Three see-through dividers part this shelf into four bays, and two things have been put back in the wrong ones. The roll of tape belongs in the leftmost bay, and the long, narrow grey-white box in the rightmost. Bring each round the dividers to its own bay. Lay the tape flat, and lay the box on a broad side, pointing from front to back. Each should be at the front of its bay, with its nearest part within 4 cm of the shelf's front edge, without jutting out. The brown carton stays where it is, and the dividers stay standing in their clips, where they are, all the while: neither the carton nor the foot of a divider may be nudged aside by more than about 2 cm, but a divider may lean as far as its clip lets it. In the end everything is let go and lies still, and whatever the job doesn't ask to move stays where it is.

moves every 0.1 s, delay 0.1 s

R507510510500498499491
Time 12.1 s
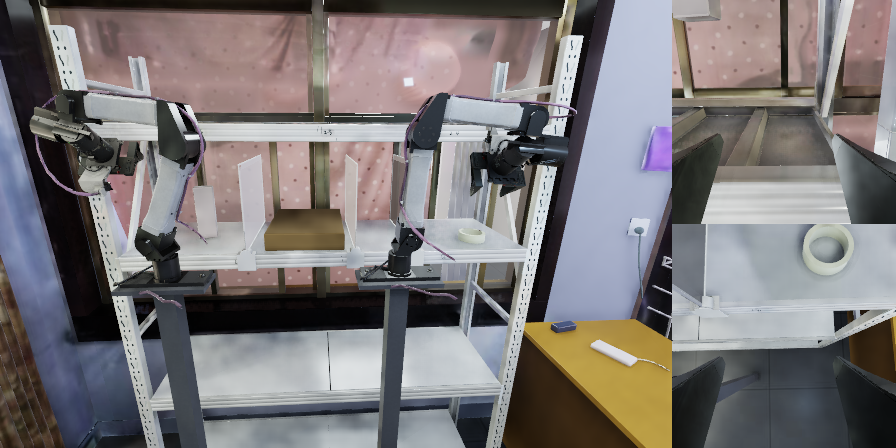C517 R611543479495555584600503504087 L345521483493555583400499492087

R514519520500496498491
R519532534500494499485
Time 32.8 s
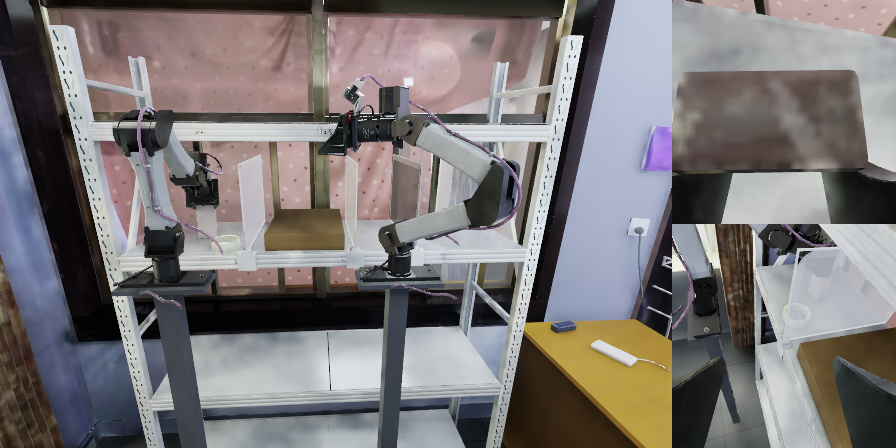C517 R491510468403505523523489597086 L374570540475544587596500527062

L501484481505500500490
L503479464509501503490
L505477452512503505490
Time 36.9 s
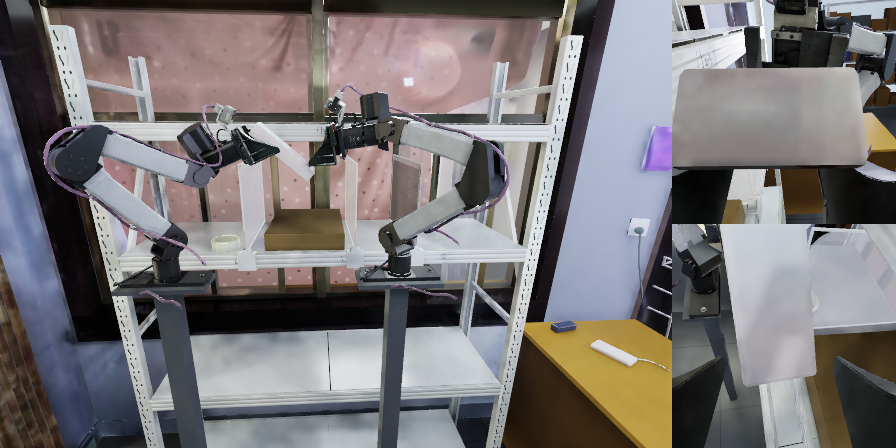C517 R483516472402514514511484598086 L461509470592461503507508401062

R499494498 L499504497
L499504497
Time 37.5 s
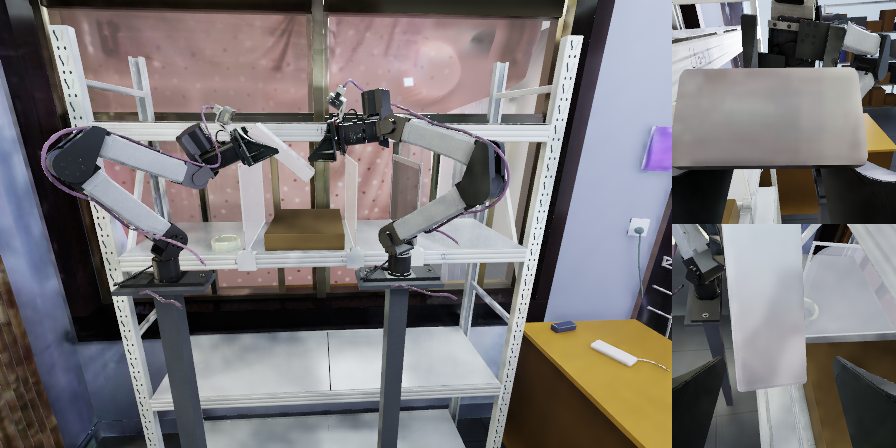C517 R482514471402513512510483598086 L460510469592461503506507400062

R500501501 L500501502
L500501502
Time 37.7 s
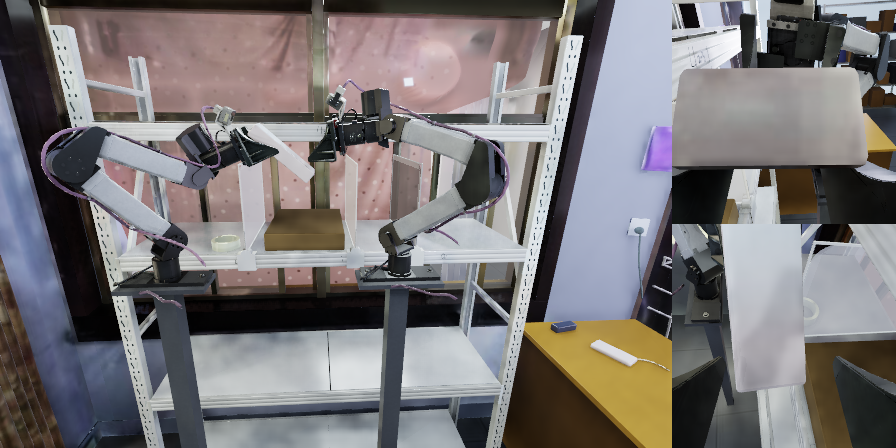C517 R482514471402513512510483598086 L460510469592461503506506400062

hold
hold
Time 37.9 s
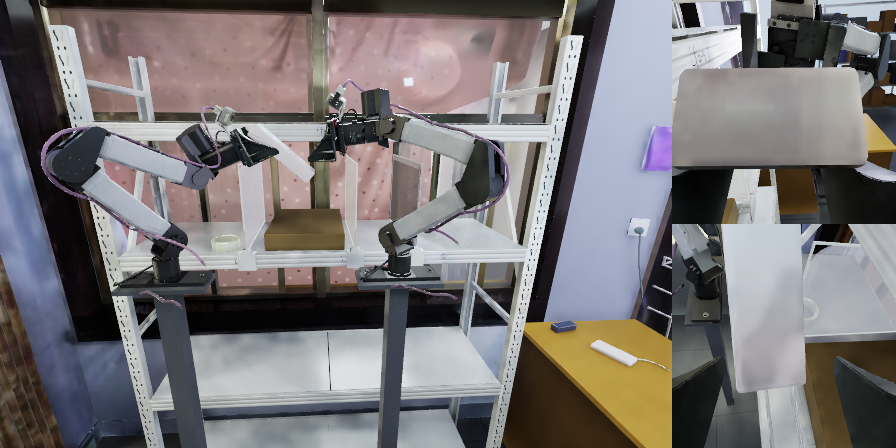C517 R482514471402513512510483598086 L460510469592461503506506400062

hold
hold
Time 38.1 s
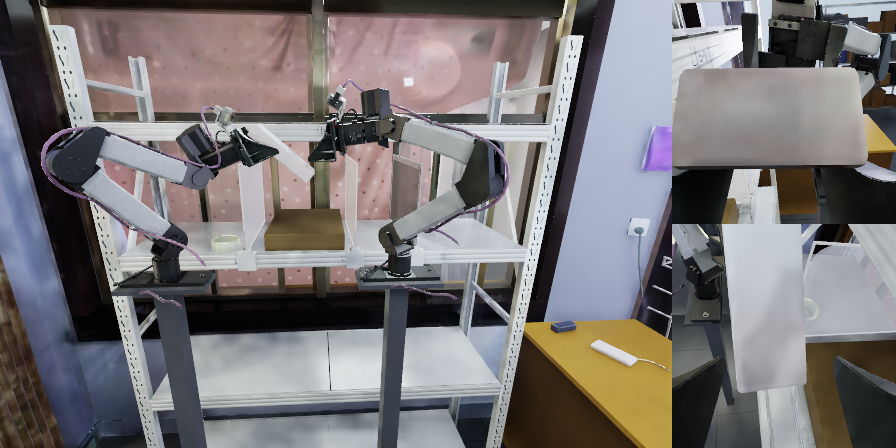C517 R482514471402513512510483598086 L460510469592461504507506400062

R489500499498496498500
R477500496496492496500
R469504495495489494500
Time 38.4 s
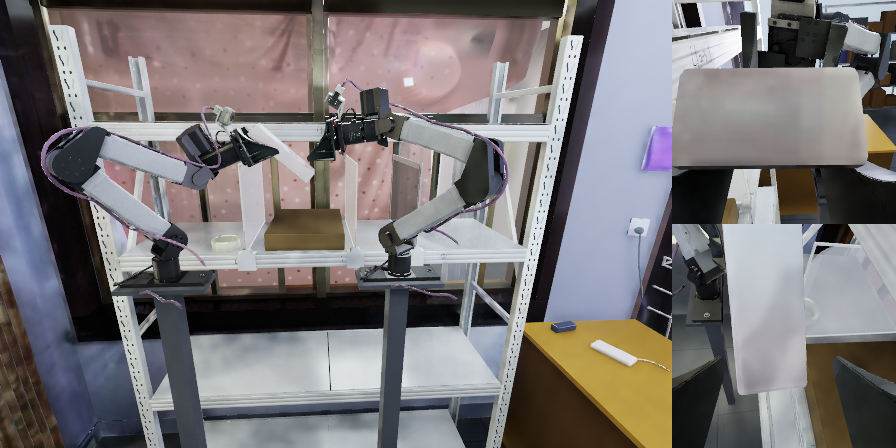C517 R479514471402515508506485599086 L460510469592461504507506400062

R468508495494490493500
R473506496496492494500
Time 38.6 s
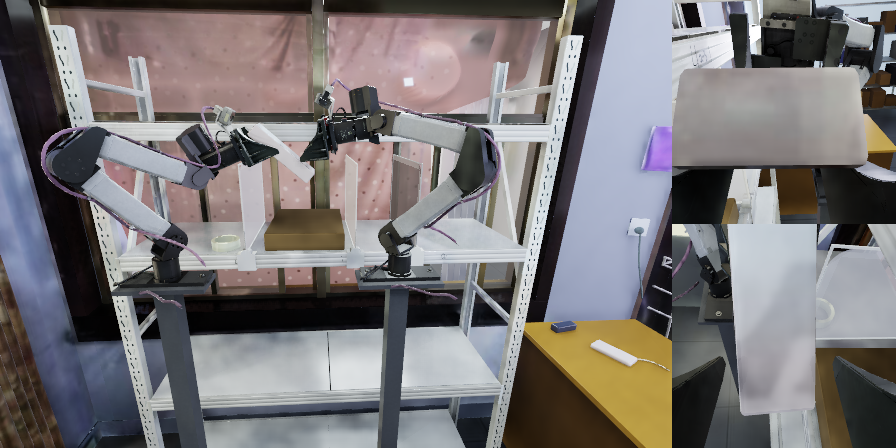C517 R473516470402521501499489599086 L460510469592461504507506400062

R476503496497493496500
R485503499498496497500
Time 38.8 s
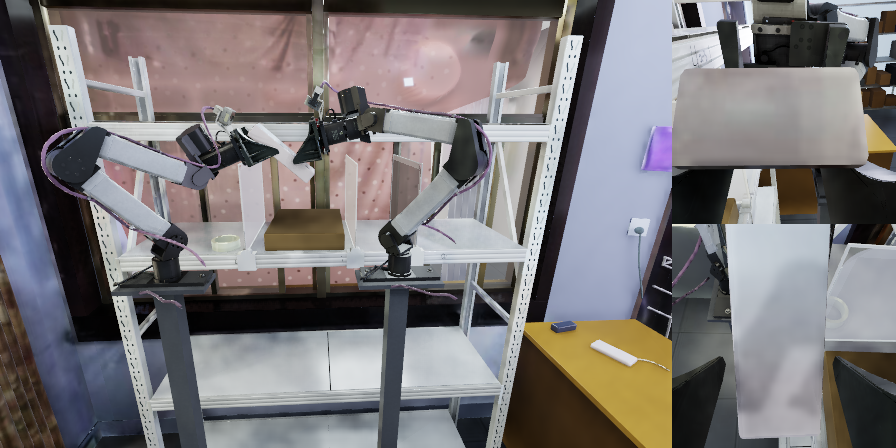C517 R469517470403524497495492600086 L460510469592461504507506400062

R491504500498498498500
R497501500
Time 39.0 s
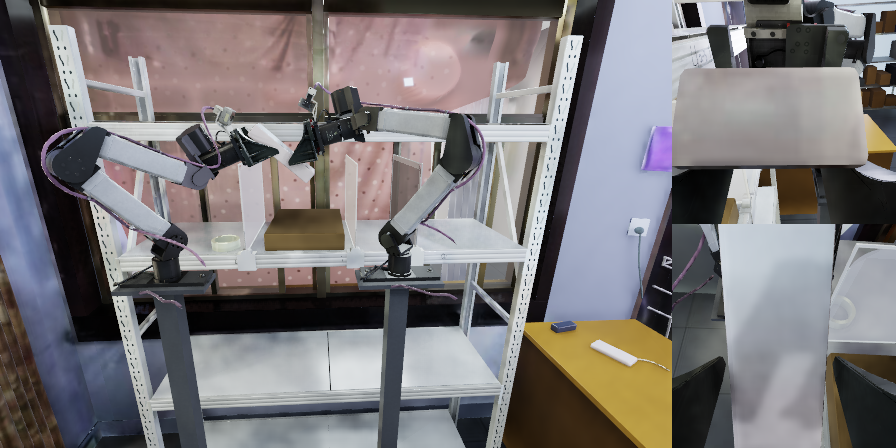C517 R467519471404527495493494600086 L460510469592461504507506400063

R499498498
R500496497
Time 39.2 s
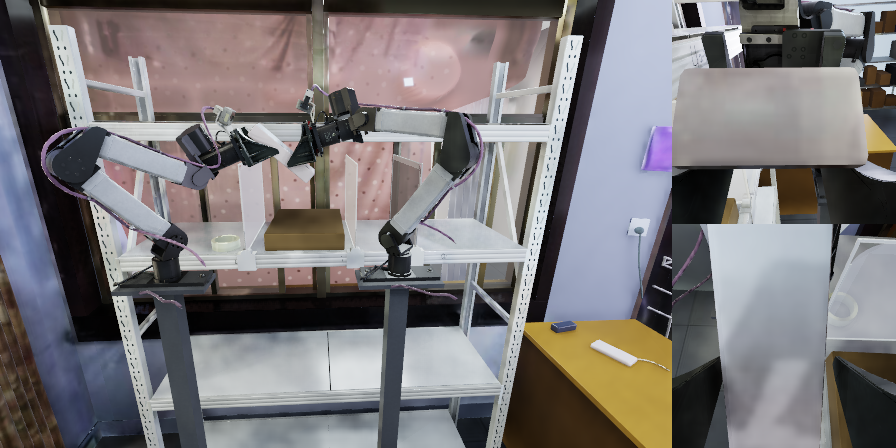C517 R466520471404527495493495600086 L460510469592461504507506400063

R501496497
R501496497
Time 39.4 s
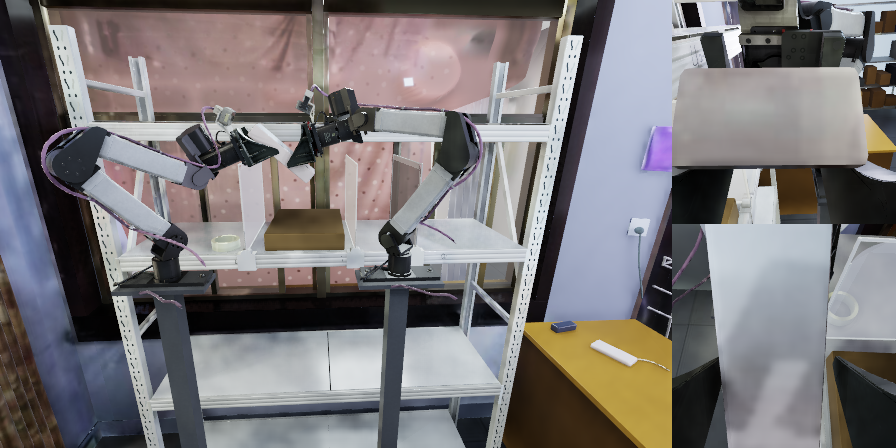C517 R466520471404527495493495600086 L460510469592461504507506400063

R500497497
R500497497
R500497498
R501497499
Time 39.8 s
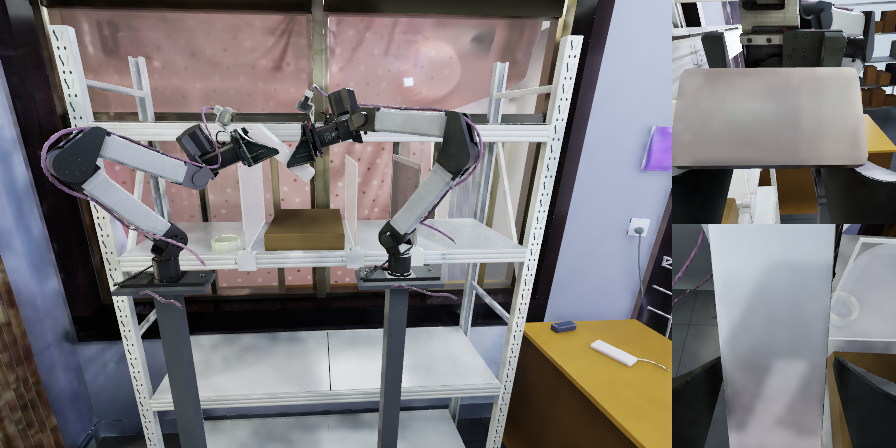C517 R466519471404527494493495600086 L460510469592461504507506400063

R501497499
R501498499
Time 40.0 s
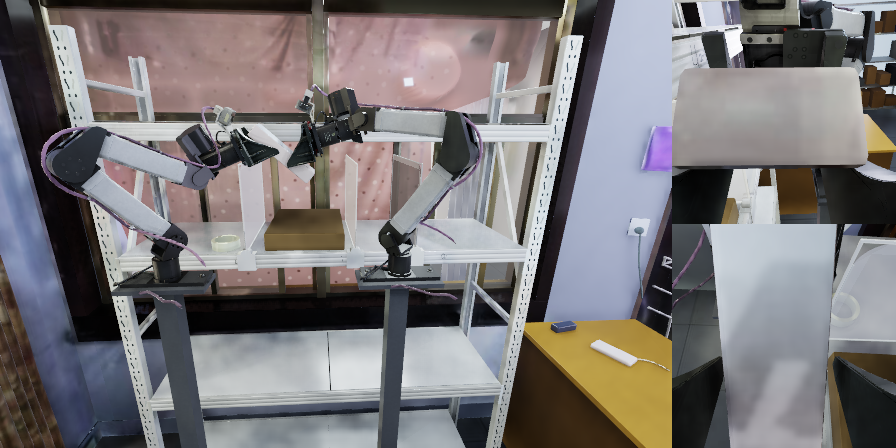C517 R466519471404527494492495600086 L460510469592461504507506400063

hold
hold
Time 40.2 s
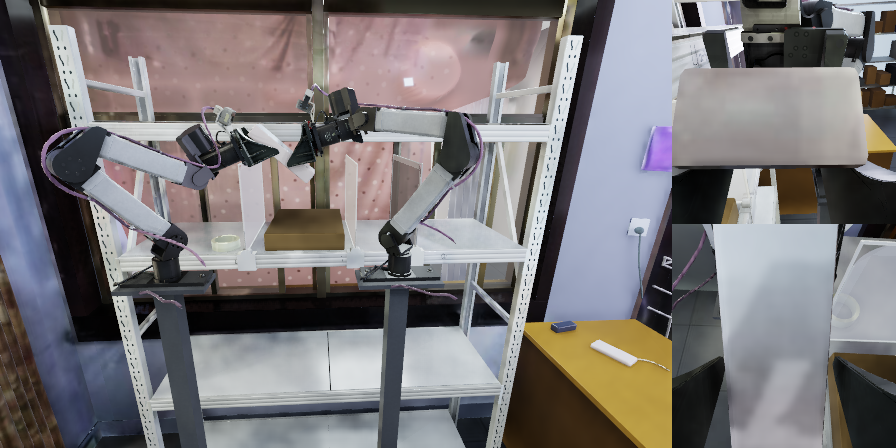C517 R466519470404527494492494600086 L460510469592461504507506400063

hold
hold
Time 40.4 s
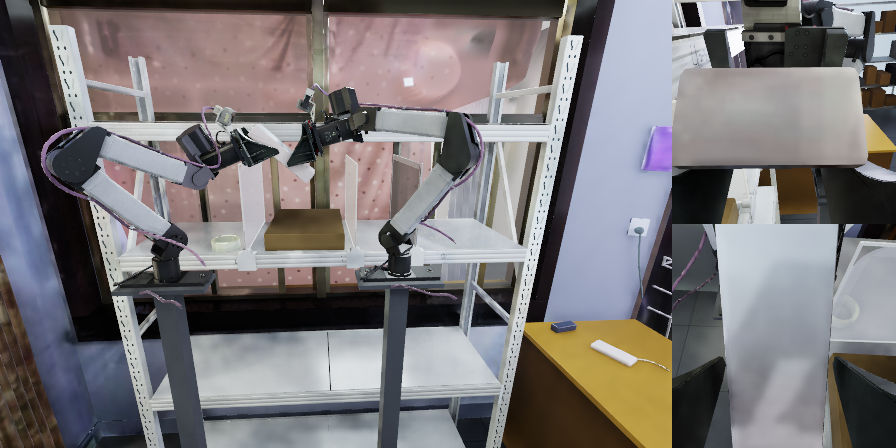C517 R466519470404527494492494600086 L460510469592461504507506400063

hold
R499500500500500500460
R499501500500500500460
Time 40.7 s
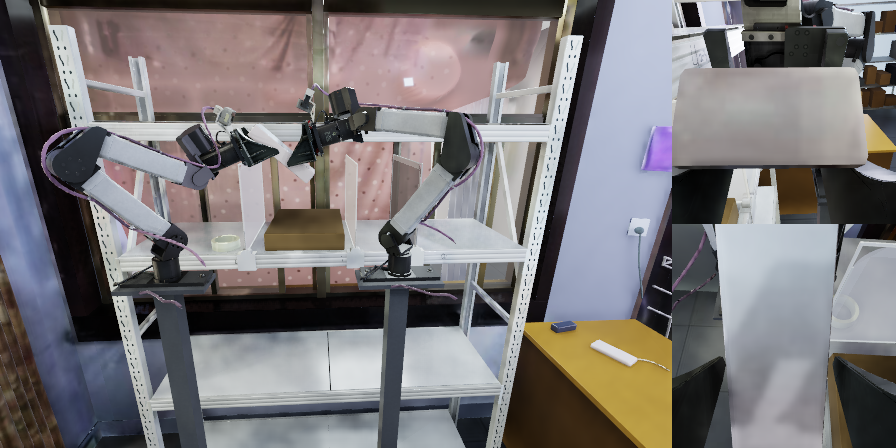C517 R466519470404527494492494600070 L460510469592461504507506400063

R500501501500500500460
R500501501500500500460
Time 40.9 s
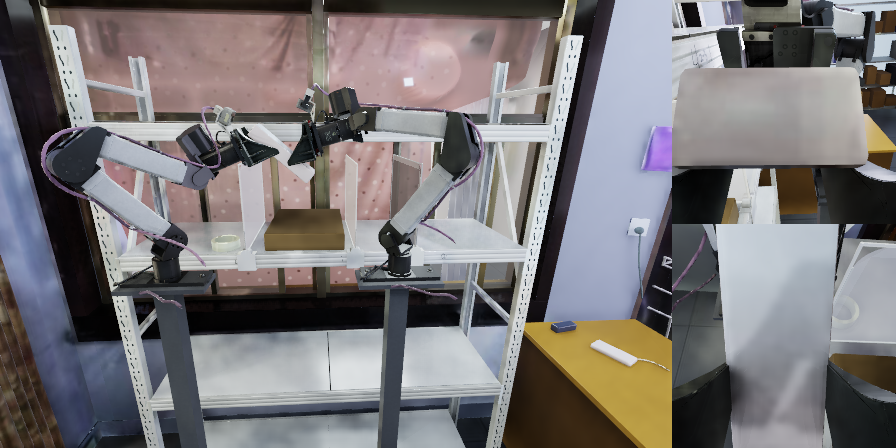C517 R466519470404527494492494600062 L460510469592461504507506400063

R500501501500500500460
R500501501500500500460
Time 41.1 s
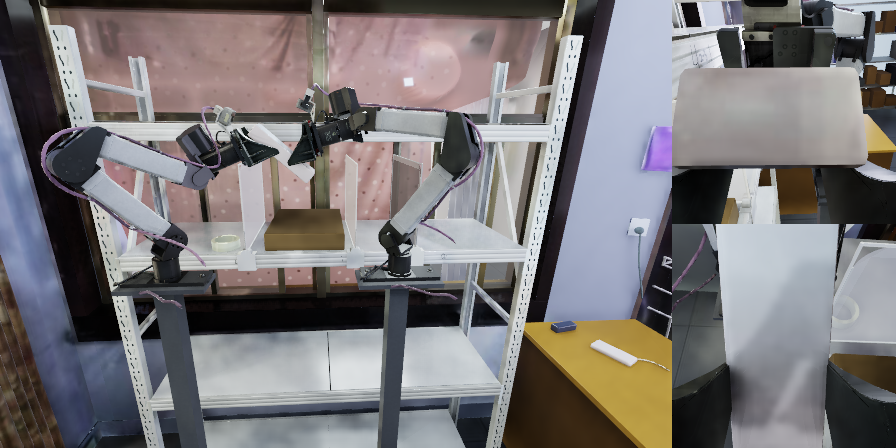C517 R466519470404527494492494600062 L460510469592461504507506400063

L500500500500500500525
L500500500500500500525
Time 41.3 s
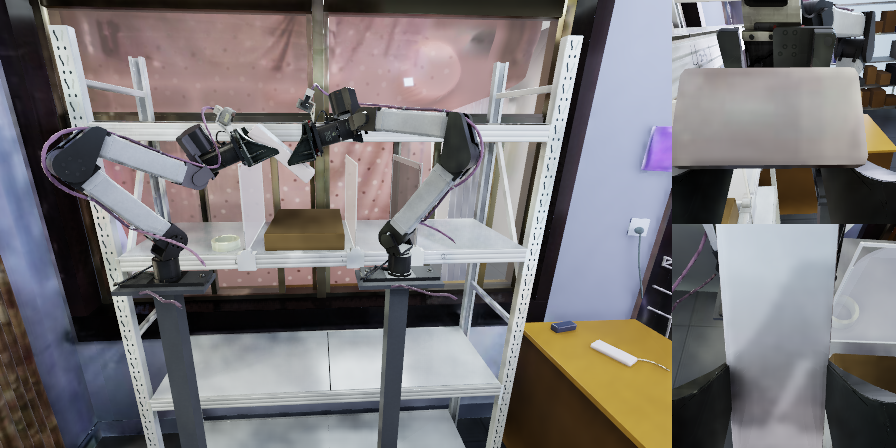C517 R466519470404526494492494600062 L460510469592461504507506400075

L500500500500500500521
hold
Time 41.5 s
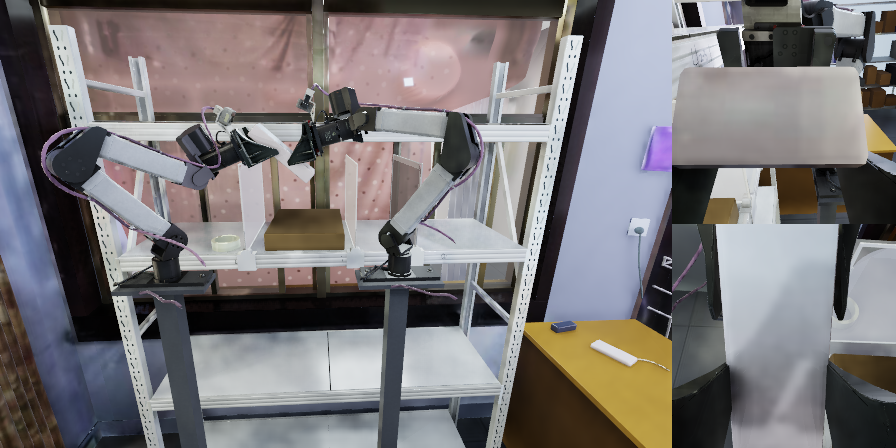C517 R466518470404526494492494600062 L460510469592461504507506400086

hold
hold
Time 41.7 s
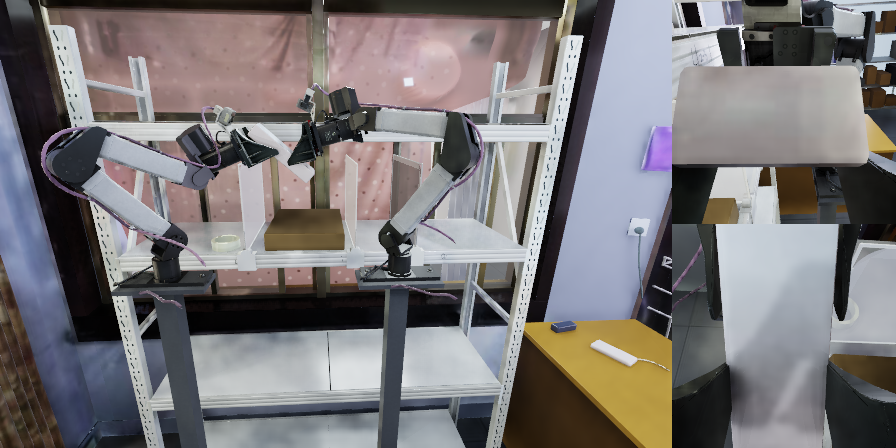C517 R466518470404526494492494600062 L460510469592461504507506400086

hold
L486504502502495499500
L472508504503490497500
R512505503501503496490 L467512502504488497500
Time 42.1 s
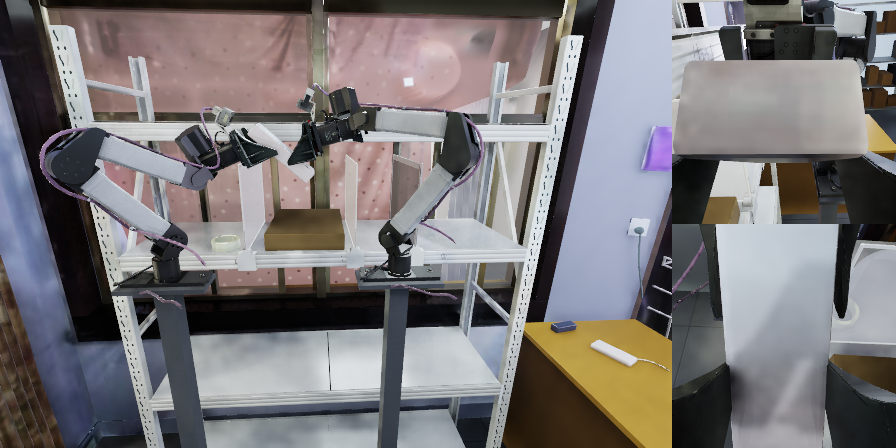C517 R466519470404527494492494600062 L455512470591459509513508401086

R525509507503505492490 L470513501504489497500
R541514511505508488490 L480512499502493499500
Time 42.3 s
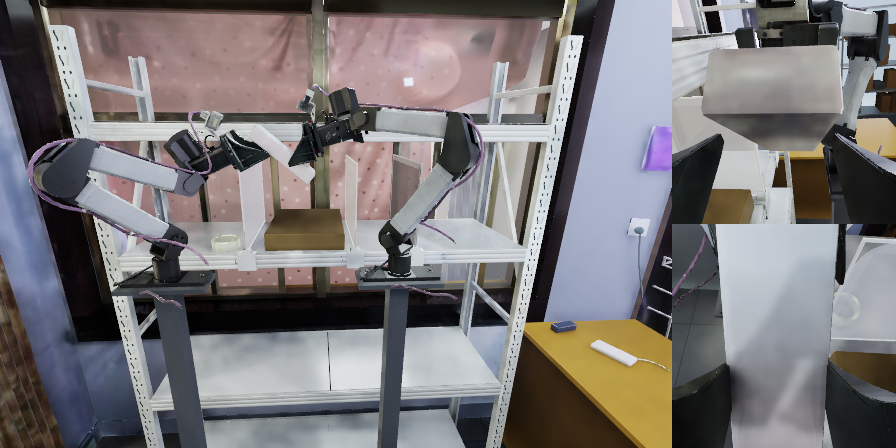C517 R471524471406535496495498600062 L450513469589456512519512403086

R550510514509509487490 L488513498501496500500
R557511514512509485490 L495509498
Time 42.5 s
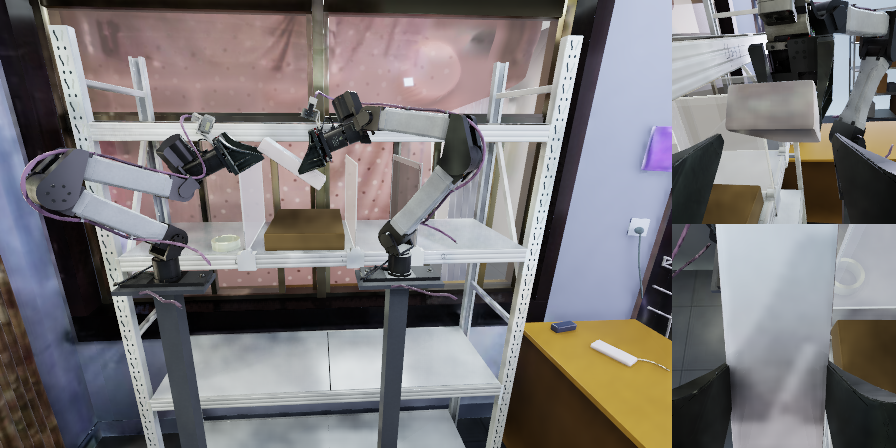C517 R481529472411545501501499600062 L448514469588455514521512403086

R559513514514508483490 L499507500
R562519513514507479490 L500504501
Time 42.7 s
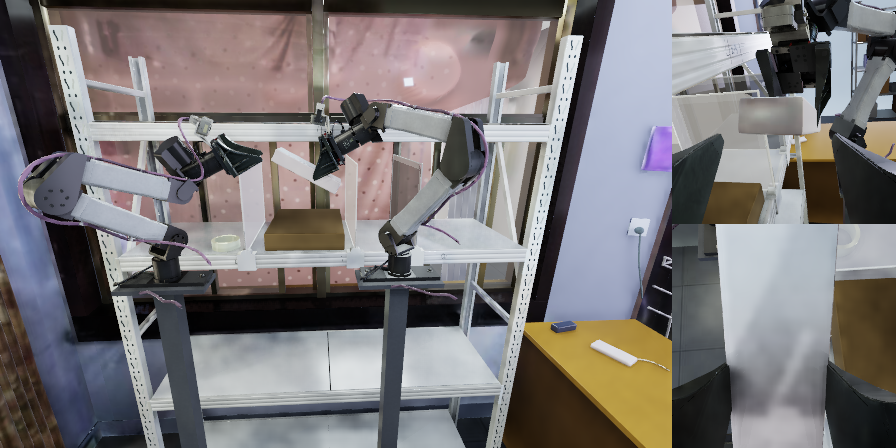C517 R492533473417555507506496600062 L448514469588455514522512403086

R565523512514506476490 L500503500
R567525511513505473490 L500504500
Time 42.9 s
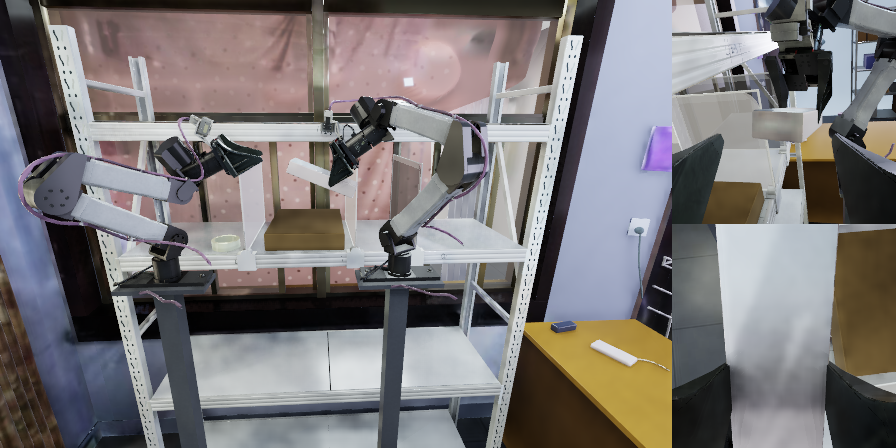C517 R500537474424564511510494599062 L448514469588455514522512403086

R570526509513504471490 L500503500
R569523507511504471490 L500504501
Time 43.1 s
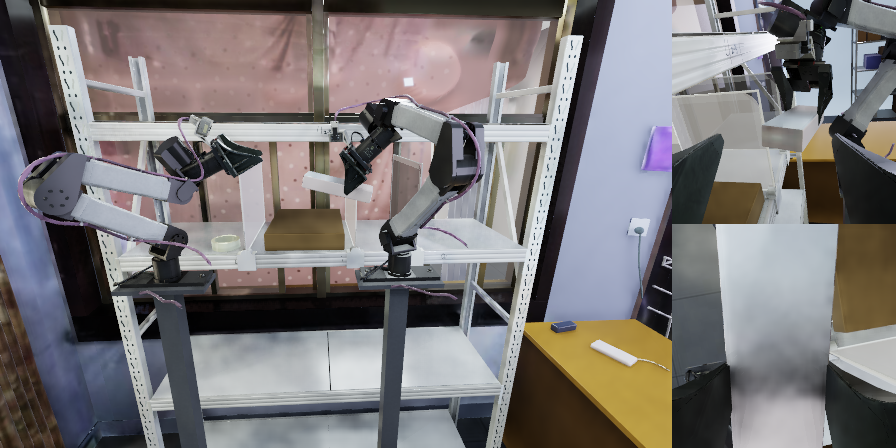C517 R514544474438577518515490598062 L448515468588455514522512403086

R569522505508503471490 L500503501
R564520503504503473490 L500502501
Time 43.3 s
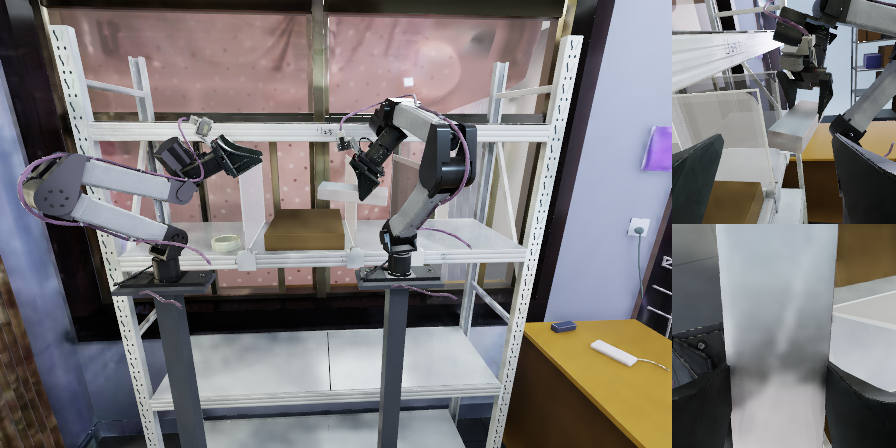C517 R522546475447582522519486597062 L448515469588455514522512403086

R559519501501503475490
R553519498498503479490
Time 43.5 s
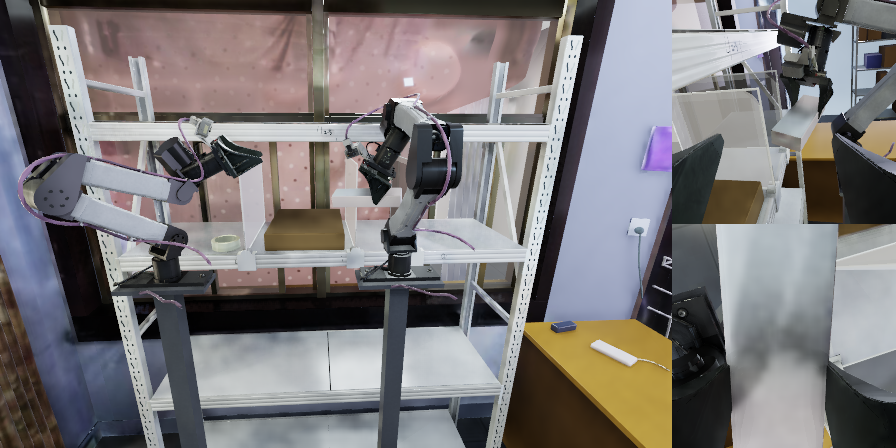C517 R532548476459587526522481596062 L448515469588455514522512403086

R551519496495505481490
R550519494492508484490
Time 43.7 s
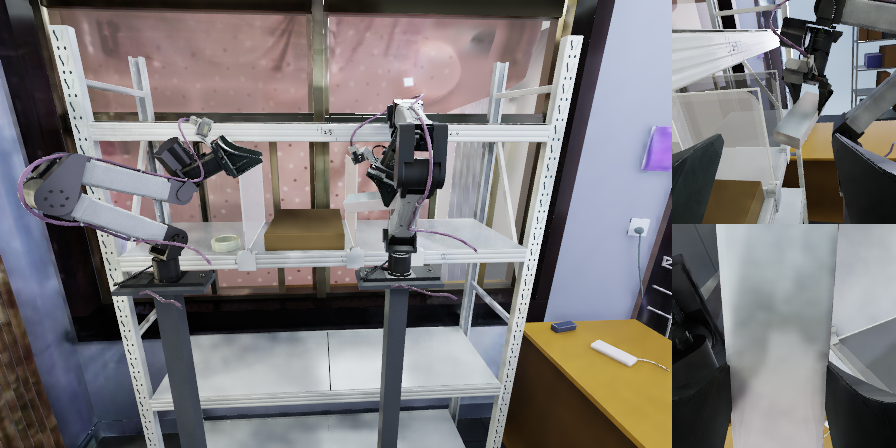C517 R542551477472591529527479594062 L448515469588455515522512403086

R550518493490510487490
R551519488489514491490
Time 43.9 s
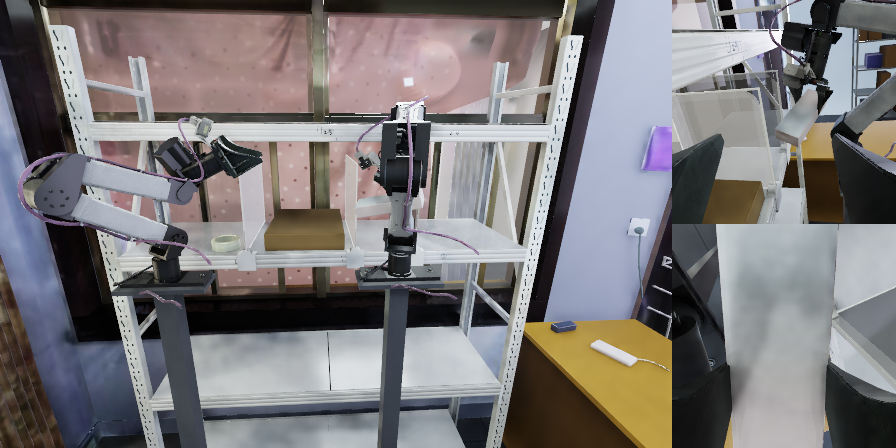C517 R551553477480594528536480591062 L448515469588455515522512403086

R551519484489515493490
R551519480490517496490
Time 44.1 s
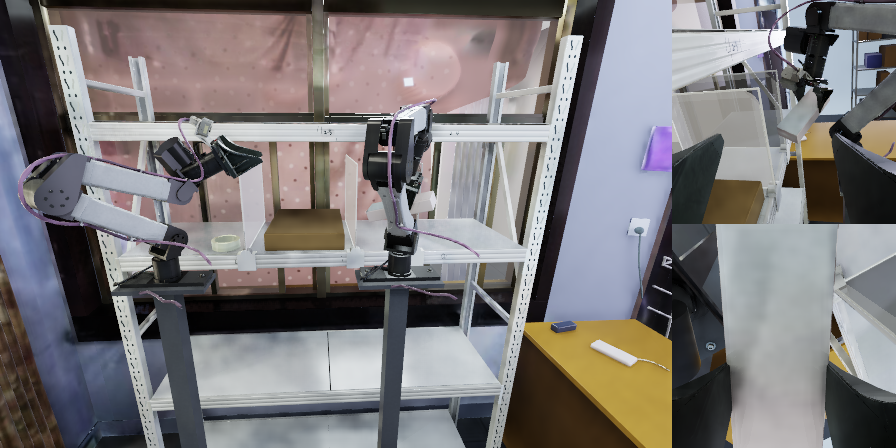C517 R557555475485595527544482588062 L448515469588456514522512403086

R550519479491518497490
R553522476493521500490
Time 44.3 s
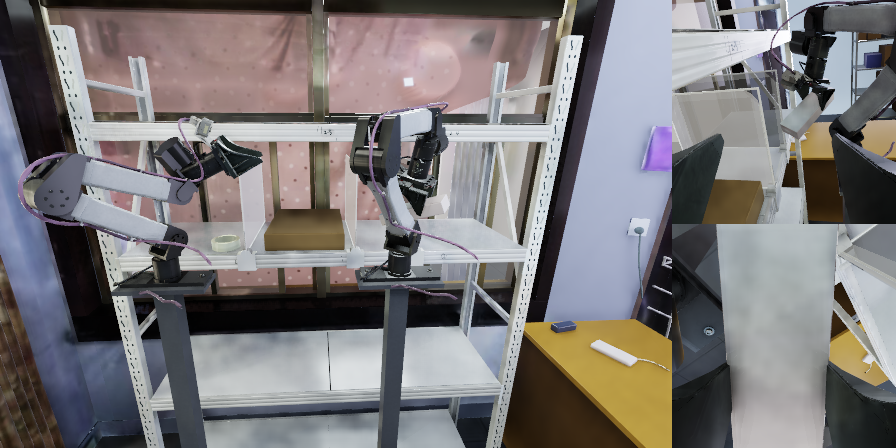C517 R569558473492596526558483580062 L448515469589456514522512403086

R555524474494523503490
R560528483498526506490
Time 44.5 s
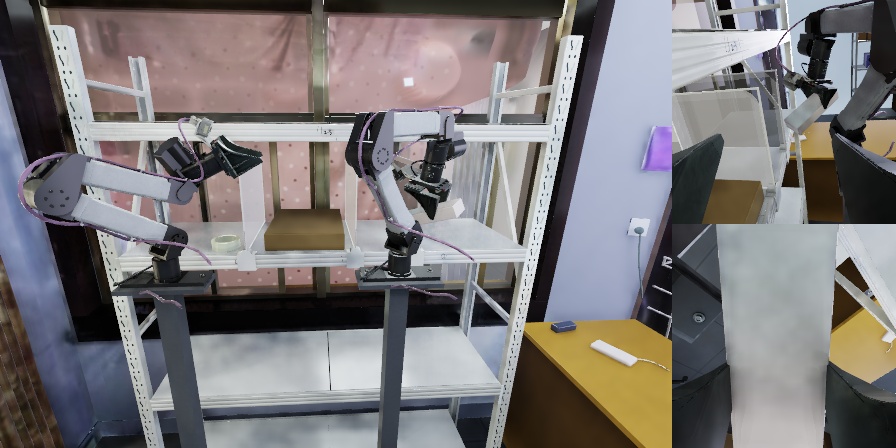C517 R578560470496596526568484572062 L448515469589456514522512403086

R562530493502527508490
R556529516507527510490
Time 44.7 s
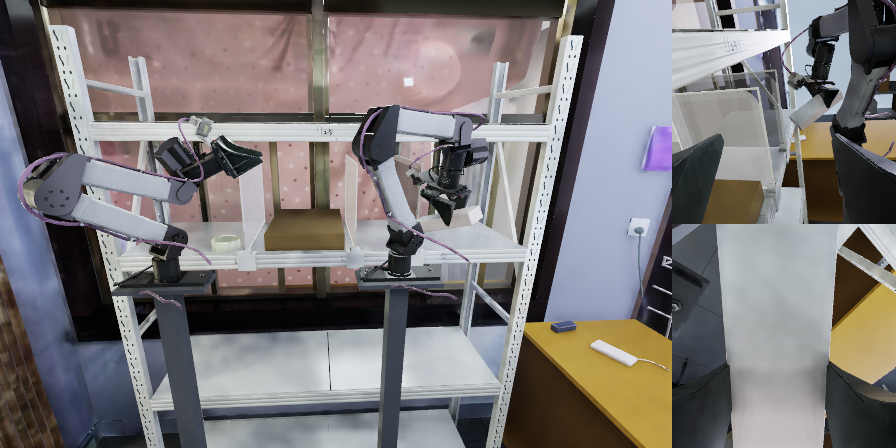C517 R593568469497596527580486559062 L448515469589456514522512403086

R549525535511528511490
R543517553514528510490
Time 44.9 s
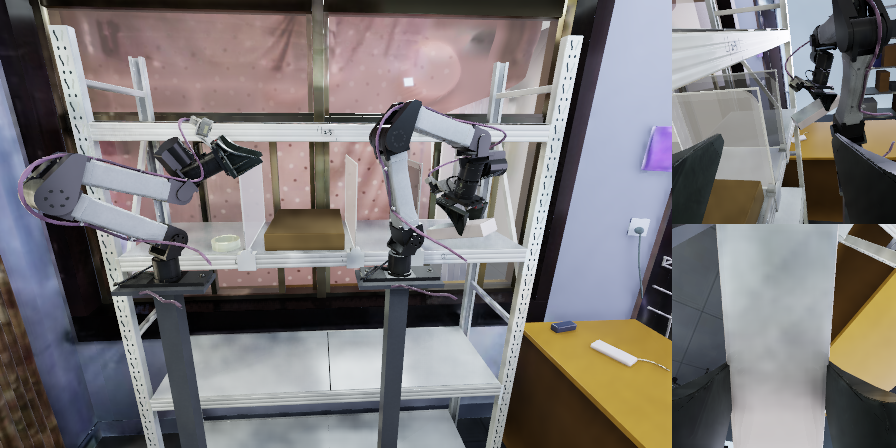C517 R600572472497595530585486550062 L448515469589456514522512403086

R536515563514528511490
R528515570514526513490
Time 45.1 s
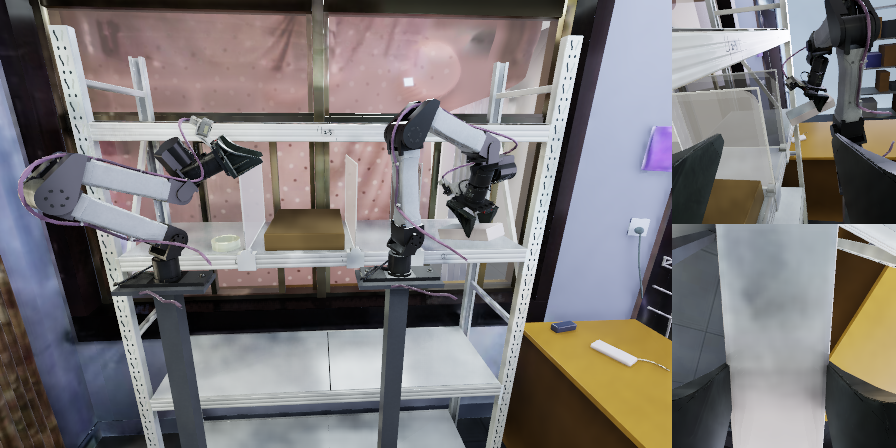C517 R609576482500593537591485538062 L448515469589456514522512403086

R524515572514526514490
R520516573513525514490
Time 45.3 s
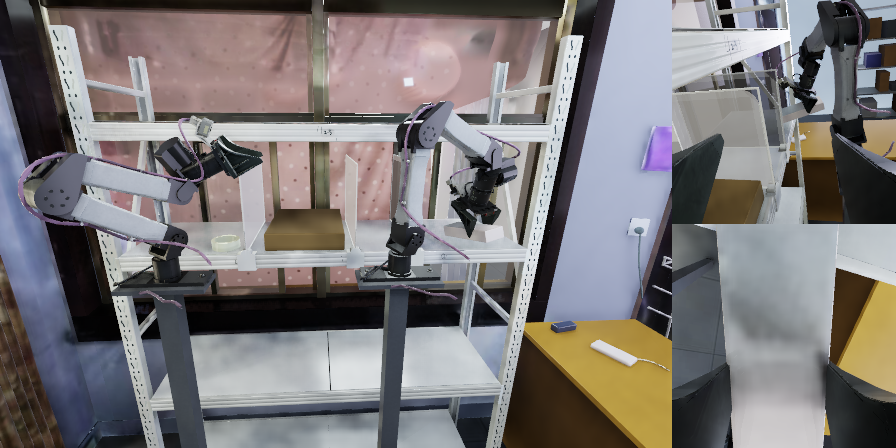C517 R615580494501590544595486527062 L448515469589456514522512403086

R518517574512524514490
R513518571511520514490
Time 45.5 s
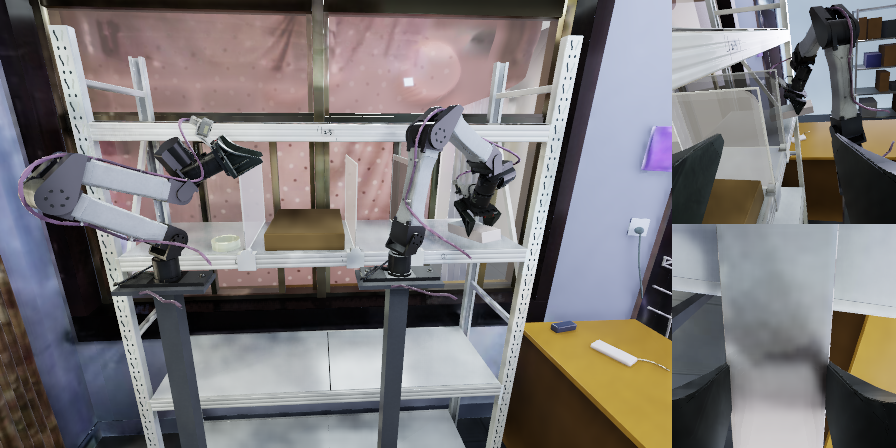C517 R620583506502587549598488516062 L448515469589456514522512403086

R510518566509517514490
R503519555505511512490
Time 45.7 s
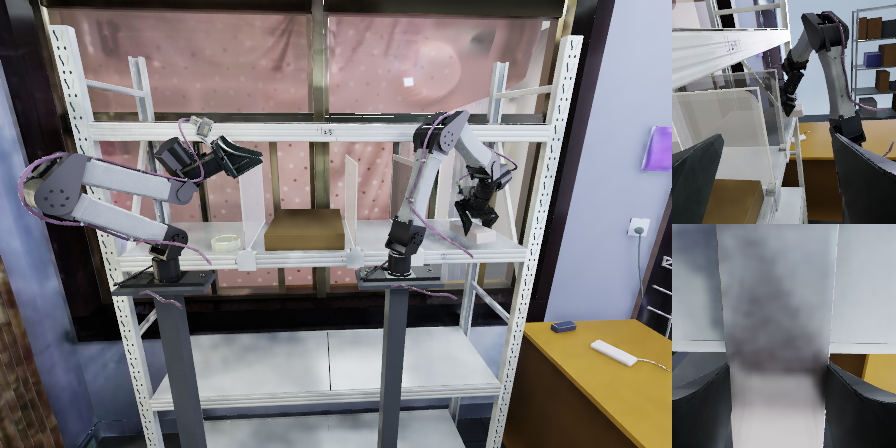C517 R623589519502584553600494507062 L448515469589456514522512403086

R498519547502505510490
R495516535501501507490
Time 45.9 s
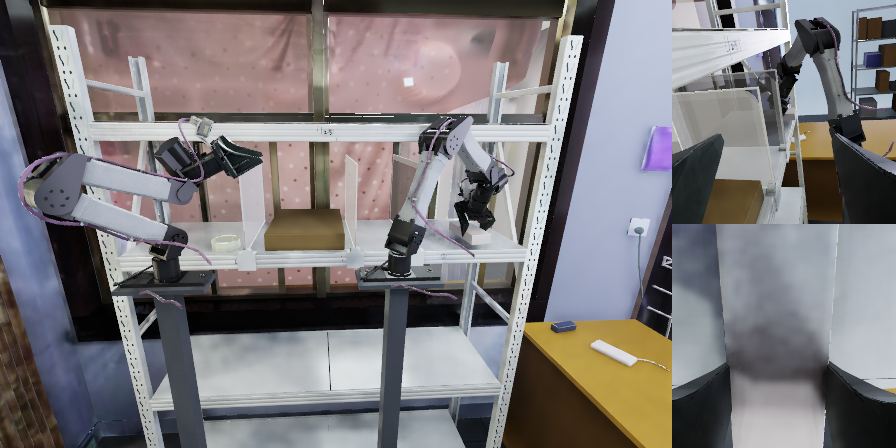C517 R622592524500584554600497505062 L448515469589456514522512403086

R497512528501499505490
R499504518501500503490
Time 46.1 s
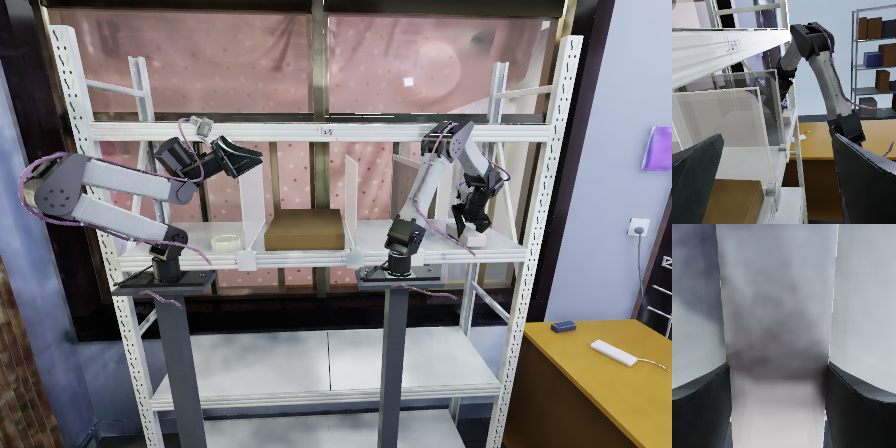C517 R622595528497584554600500506062 L448515469589456514522512403086

R500500513
R498499508
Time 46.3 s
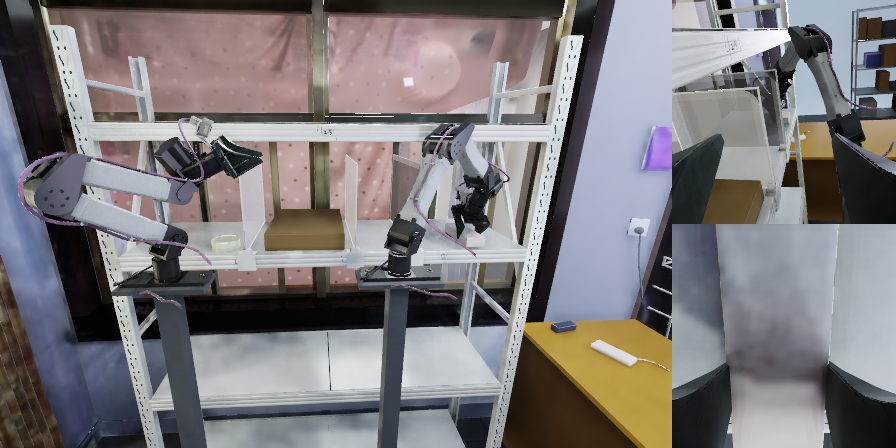C517 R622595529497584554600500506062 L448515469589456514522512403086

R498499507
R499499507
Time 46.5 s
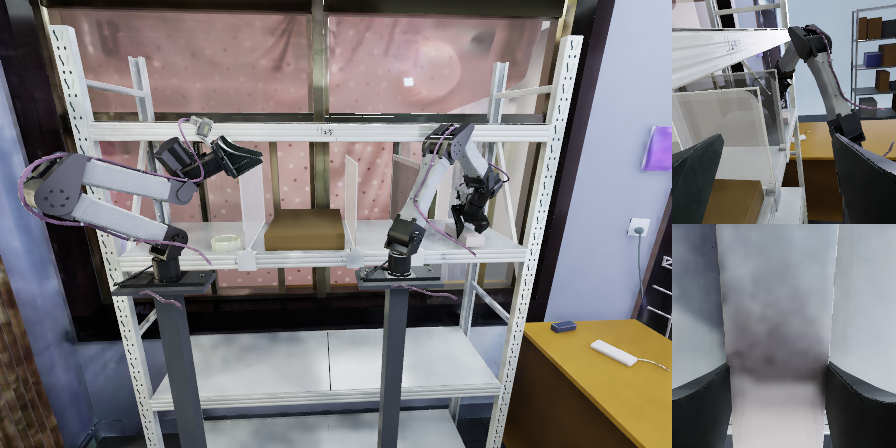C517 R622595530497584554600500505062 L448515469589456514522512403086

R499499507
R498499505
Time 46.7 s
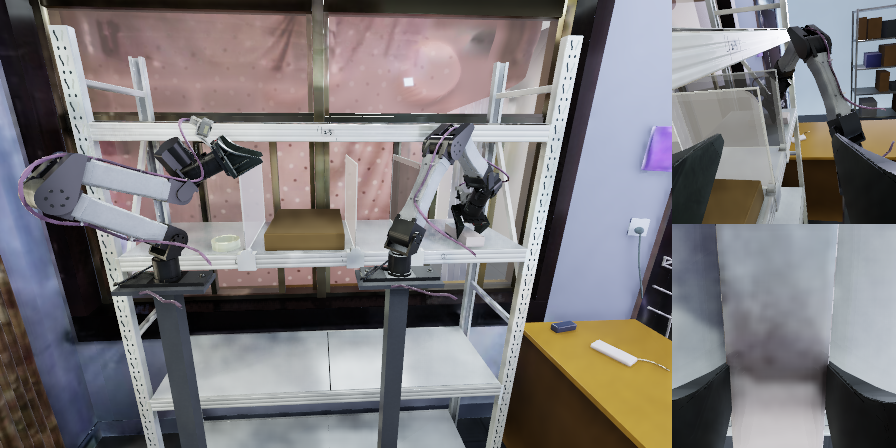C517 R622595530497584554600500506062 L448515469589456514522512403086

R498499502
hold
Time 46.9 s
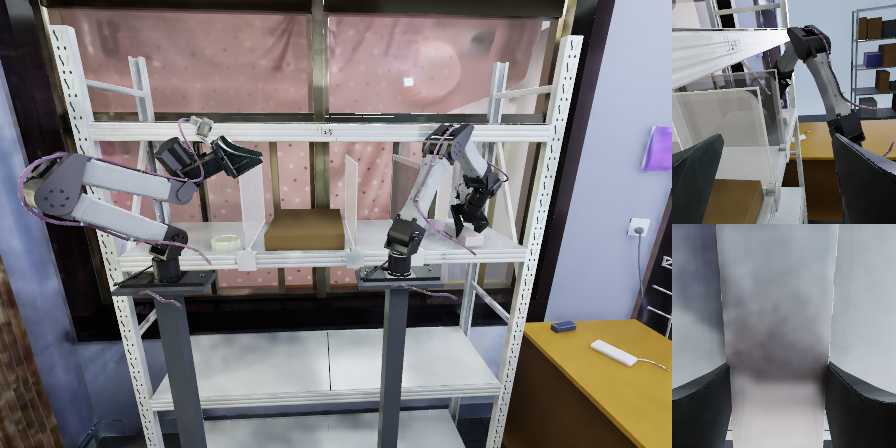C517 R622595531496584554600501505062 L448515469589456514522512403086

hold
hold
